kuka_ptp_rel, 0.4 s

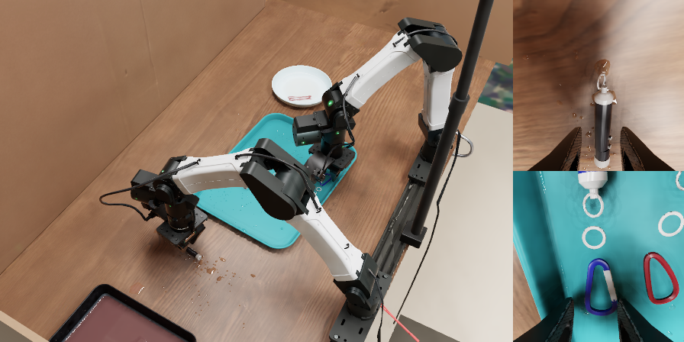R joints 39 102 56 -46 0 -41, 218 -70 18, -2 -2 -100, 99 -17 -2, 33. L joints 7 129 98 -60 -1 18, 420 301 27, -1 0 -100, -19 -98 0, 28. Camera -74 849 1120, 32 -57 -76, -87 -49 0

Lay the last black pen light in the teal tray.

R: PTP_REL {A1 -0.73, A2 -4.61, A3 5.31, A4 -8.65, A5 -0.14, A6 6.03}
R: GRIP(39.8)
L: PTP_REL {A1 -0.08, A2 0.71, A3 -0.93, A4 1.63, A5 -0.01, A6 -0.05}
L: GRIP(28.3)
